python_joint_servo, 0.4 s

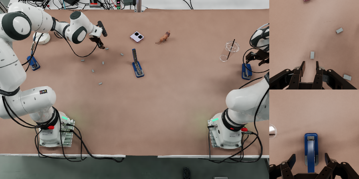R joints -14 8 -18 -143 6 150 -24, 397 -777 83, 0 0 -100, -22 -98 0, 80. L joints 19 36 -39 -121 24 162 33, 572 281 48, 11 -27 -96, -92 -40 0, 32. Camera -286 19 1137, 42 1 -91, 1 -100 -1
right.servo_j([-0.242, 0.135, -0.306, -2.488, 0.112, 2.611, -0.417])
right.gripper.move(0.080)
left.servo_j([0.333, 0.637, -0.674, -2.120, 0.426, 2.828, 0.577])
left.gripper.move(0.032)

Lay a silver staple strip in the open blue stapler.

left.servo_j([0.332, 0.643, -0.678, -2.118, 0.445, 2.829, 0.564])
